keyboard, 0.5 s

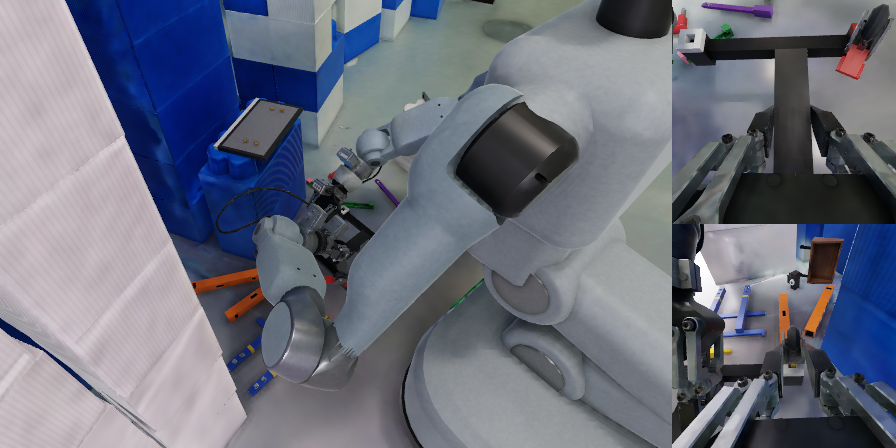R -88 861 740, -65 51 -57, -66 -1 75, 22. L 36 895 711, 53 71 47, 66 1 -75, 34. Camera 1000, 0 75 67, 100 0 0

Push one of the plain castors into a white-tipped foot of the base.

R> f3 x22 L> x34
